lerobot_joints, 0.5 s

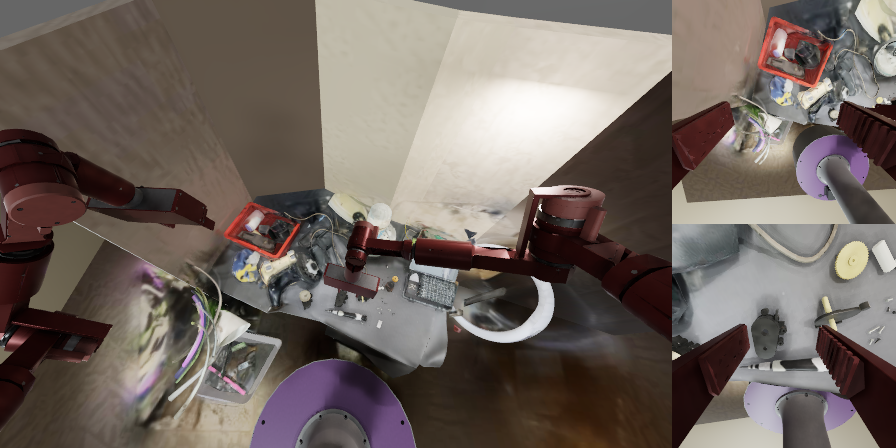R joints -2 90 -10 -67 64 70 90, 477 -51 64, 0 1 -100, -29 -96 -1, 55. L joints 12 67 -54 -115 -47 122 -50, 548 345 395, 26 -4 -96, -6 -100 2, 90. Base. Camera 262 -2 866, 52 0 -85, 0 -100 1
{"right_j1.pos": -2.1, "right_j2.pos": 89.7, "right_j3.pos": -9.8, "right_j4.pos": -66.8, "right_j5.pos": 64.2, "right_j6.pos": 69.8, "right_j7.pos": 90.4, "right_grip.pos": 60, "left_j1.pos": 12.4, "left_j2.pos": 66.5, "left_j3.pos": -53.9, "left_j4.pos": -114.7, "left_j5.pos": -46.9, "left_j6.pos": 121.7, "left_j7.pos": -49.5, "left_grip.pos": 97, "forward.pos": 0.0, "left.pos": 0.0, "turn_left.pos": 0.0}

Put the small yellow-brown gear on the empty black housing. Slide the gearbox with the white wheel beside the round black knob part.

{"right_j1.pos": -0.9, "right_j2.pos": 74.3, "right_j3.pos": -8.7, "right_j4.pos": -72.2, "right_j5.pos": 66.2, "right_j6.pos": 67.1, "right_j7.pos": 100.3, "right_grip.pos": 45, "left_j1.pos": 18.0, "left_j2.pos": 72.6, "left_j3.pos": -40.2, "left_j4.pos": -112.1, "left_j5.pos": -41.7, "left_j6.pos": 115.2, "left_j7.pos": -52.9, "left_grip.pos": 85, "forward.pos": 0.0, "left.pos": 0.0, "turn_left.pos": 0.0}
